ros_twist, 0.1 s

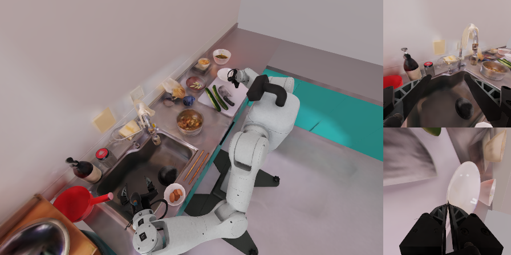R 356 -600 63, 48 -48 -73, 50 -53 68, 3. L 356 501 264, 82 -49 -29, -51 -86 1, 82. Camera 24 552 993, 31 -48 -82, -84 -54 -1

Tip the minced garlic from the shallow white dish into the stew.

right_twist: {linear: {x: 0.000, y: -0.002, z: -0.024}, angular: {x: 0.00, y: 0.00, z: 0.00}}
right_gripper: {position: 0.000}
left_twist: {linear: {x: 0.000, y: 0.000, z: 0.000}, angular: {x: 0.00, y: 0.00, z: 0.00}}
left_gripper: {position: 0.082}
